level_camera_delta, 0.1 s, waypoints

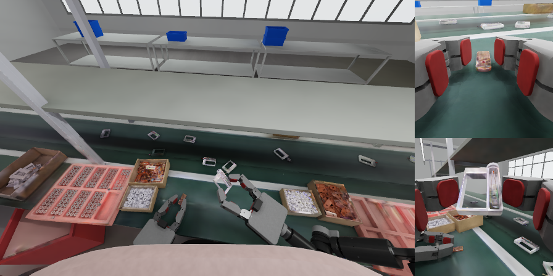R 73 565 270, -78 -16 60, 61 2 79, 32. L -141 796 280, 40 18 90, 91 4 -41, 38. Base. Camera 825, 1 73 69, 100 -1 0

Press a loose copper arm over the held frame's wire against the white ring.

R500500500498501500491 L500500500500500499499 B500500499
